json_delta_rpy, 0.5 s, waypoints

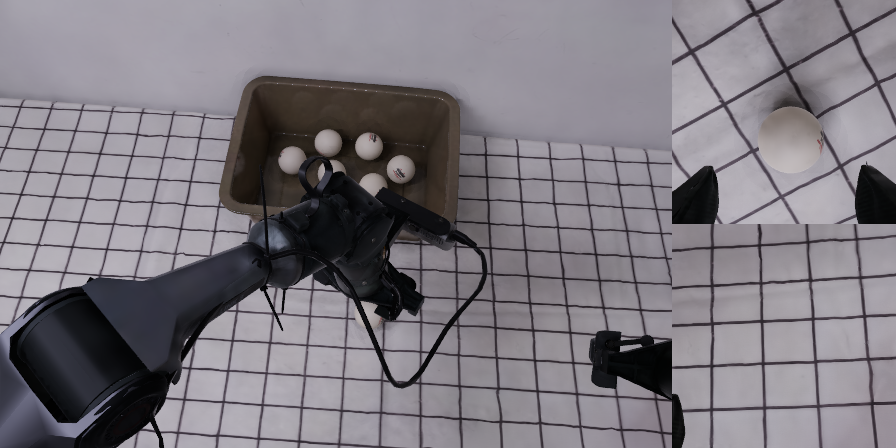R 274 -293 144, 49 1 -87, 1 -100 0, 100. L 338 5 84, 12 -11 -99, -45 -89 5, 58. Camera 2 8 815, 50 5 -86, 11 -99 0

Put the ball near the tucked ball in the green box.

{"right": {"position": {"x": -0.1, "y": -0.2, "z": 0.0}, "rotation": {"roll": -0.1, "pitch": 0.0, "yaw": 0.0}}, "left": {"position": {"x": -0.2, "y": -6.7, "z": -51.5}, "rotation": {"roll": 0.4, "pitch": 0.8, "yaw": 0.0}, "grip": 0.59}}
